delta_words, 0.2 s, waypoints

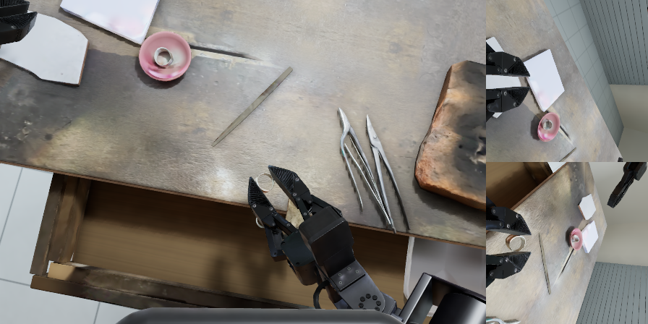R 32 744 126, -46 52 72, 85 0 53, 27. L -318 704 364, 62 61 49, 62 0 -79, 16. Camera 821, 0 98 20, 100 0 0

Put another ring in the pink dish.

R left 14 up 4 away 23 ccw 1 close 26 L right 0 tipaway 0 open 1
